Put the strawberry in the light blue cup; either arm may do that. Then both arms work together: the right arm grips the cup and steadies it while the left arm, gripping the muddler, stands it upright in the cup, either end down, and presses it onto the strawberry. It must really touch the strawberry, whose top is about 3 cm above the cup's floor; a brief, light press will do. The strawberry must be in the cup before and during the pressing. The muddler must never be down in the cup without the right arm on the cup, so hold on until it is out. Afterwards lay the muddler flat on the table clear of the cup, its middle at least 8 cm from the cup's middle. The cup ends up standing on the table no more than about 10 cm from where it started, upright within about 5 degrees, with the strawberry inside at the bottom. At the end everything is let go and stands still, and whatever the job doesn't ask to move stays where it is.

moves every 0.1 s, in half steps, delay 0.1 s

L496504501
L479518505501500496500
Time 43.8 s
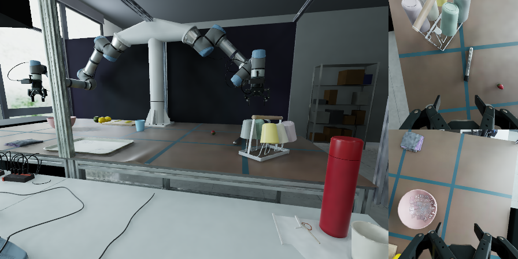C510 R182514637501600492400502507087 L600515543503600505406501535088

L456540512499502494500
L428564520499502490500
L398588534498504488500
L372608549496504487500
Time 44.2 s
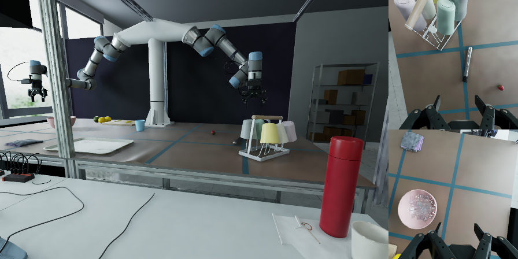C510 R182514637501600492400502507087 L595519544506600505406503535088

L347620567493504489500
L328626589491504491500
L313626609490502497500
L306620630492502503500
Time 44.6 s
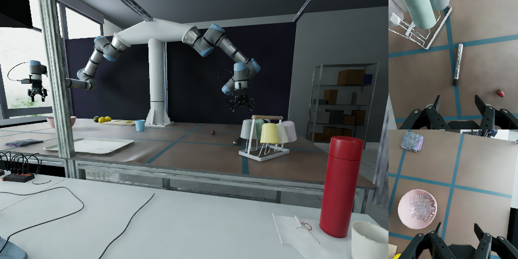C510 R182514637501600492400502507087 L578533551511599503407509537088

L350588606493500505500
L352578616495500509500
L359568626496498514500
L358562635498498516500
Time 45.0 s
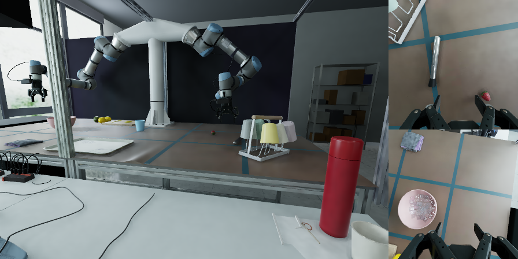C510 R182514637501600492400502507087 L558545565510600500407509537088

L366552637499496518500
L386540623502496516500
L414526597502496512500
L444516565503498508500
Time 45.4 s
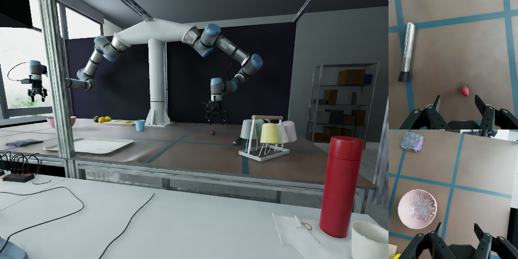C510 R182514637501600492400502507087 L544551578504600499407504536088

L468508538
L483504520
L493502509
L497500506
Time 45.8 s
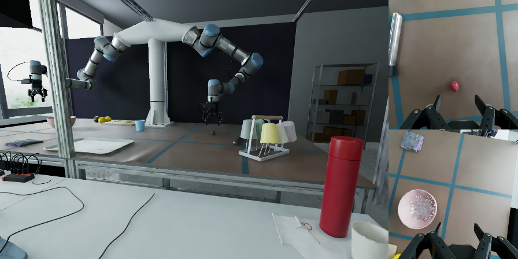C510 R182514637501600492400502507087 L537553586500600500406500535088

hold
hold
hold
hold
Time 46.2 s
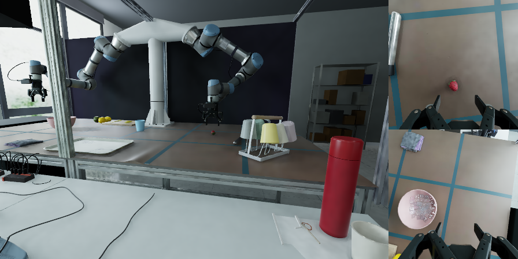C510 R182514637501600492400502507087 L537553587500600500406500535088

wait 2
L501510494500500500473
L503522490500500500473
L506534487500500500473
L506542483
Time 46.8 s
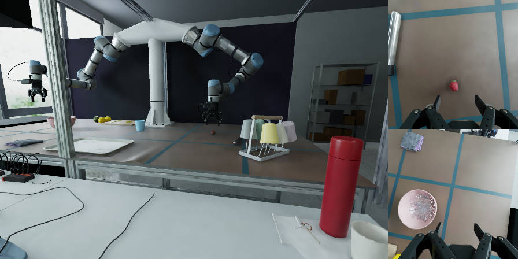C510 R182514637501600492400502507087 L537554586500600500406500535084

L507546481500500500481
L507546481
L504538484
L504536488500500500490
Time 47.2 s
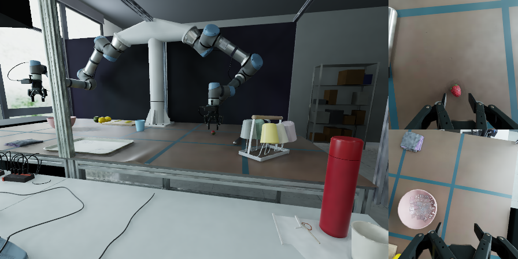C510 R182514637501600492400502507087 L538559584500600500406500535061

L501534492500500500490
L501526496500500500460
L498518498500500500460
L498510498500500500460
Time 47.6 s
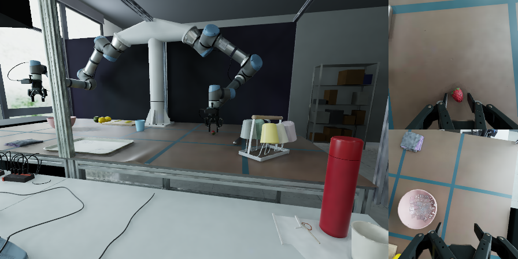C510 R182514637501600492400502507087 L538563583500600500406500535053

L498506498500500500460
L498504500500500500460
L498502500500500500472
L500502500500500500473
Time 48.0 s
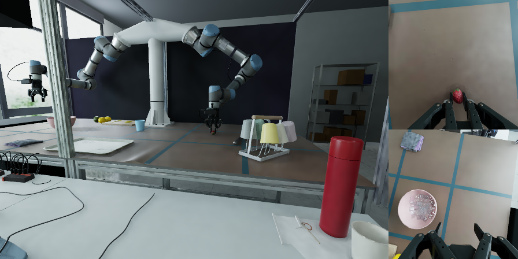C510 R182514637501600492400502507087 L538564583500600500406500535028

L500502500500500500473
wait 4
L500470500
L500440500
L471410506
L446388513
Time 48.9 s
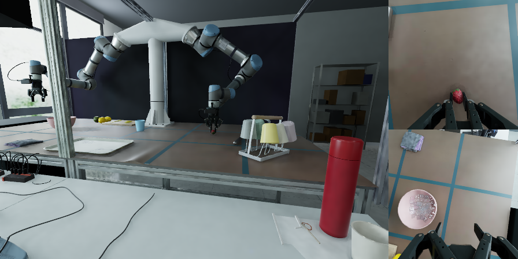C510 R182514637501600492400502507087 L538563583500600500406500535028

L419376519
L402370522
L393368525
L389366527
